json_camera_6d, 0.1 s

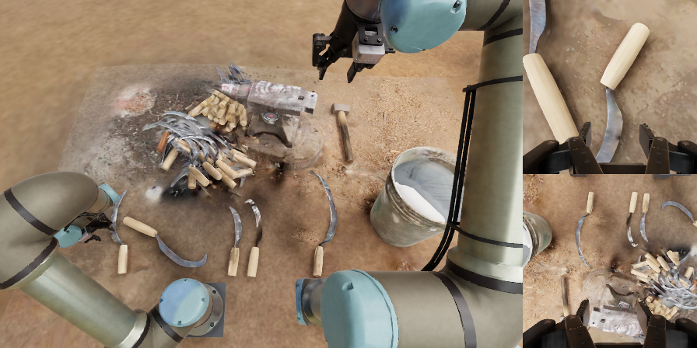R 159 -213 586, -5 31 95, -100 -3 -5, 58. L -647 247 1134, 19 48 86, -76 63 -18, 58. Camera 1197, 0 -52 -86
{"right": {"position": [0.159, -0.213, 0.586], "rotation": [-0.011, 0.951, -0.309, -0.999, -0.027, -0.046], "gripper": 0.058}, "left": {"position": [-0.647, 0.247, 1.134], "rotation": [0.625, 0.615, -0.481, -0.758, 0.626, -0.185], "gripper": 0.058}}

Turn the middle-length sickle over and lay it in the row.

{"right": {"position": [0.159, -0.213, 0.586], "rotation": [-0.012, 0.951, -0.309, -0.999, -0.027, -0.046], "gripper": 0.058}, "left": {"position": [-0.646, 0.250, 1.140], "rotation": [0.627, 0.613, -0.481, -0.756, 0.629, -0.184], "gripper": 0.058}}
